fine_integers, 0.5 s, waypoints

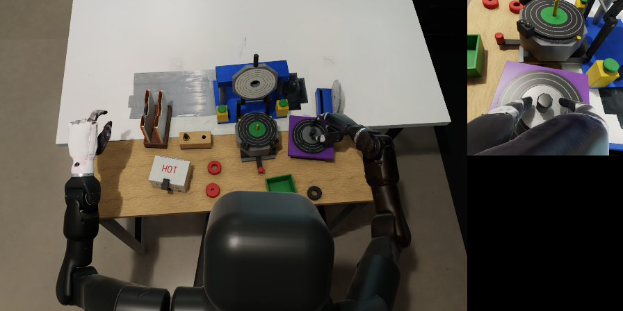R 546 -185 91, 1 72 -70, 99 9 11, 31, tips -19 82 182, -20 131 191, -27 87 128, -44 92 126, -64 97 121. L 481 396 239, 83 -36 -43, 53 25 81, 23, tips -2 104 163, -4 152 168, 13 111 115, 30 104 112, 46 110 111. Camera -16 42 1180, 40 1 -92, 5 -100 1
54560,-18482,9107,-16427,-18966,-8118,3123,-1920,8224,18196,-1970,13122,19086,-2671,8684,12767,-4422,9198,12553,-6391,9693,12076,48123,39557,23852,14069,14814,4428,2317,-228,10371,16307,-359,15188,16839,1265,11105,11497,2976,10441,11210,4575,10982,11150

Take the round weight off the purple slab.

54604,-18473,8963,-16461,-19018,-8207,0,-1921,8737,18038,-1993,12511,18995,-2671,8684,12767,-4422,9198,12553,-6390,9693,12076,48126,39566,23846,14066,14819,4429,2960,-227,10410,16297,-358,15138,16833,1265,11106,11497,2976,10442,11210,4575,10982,11150
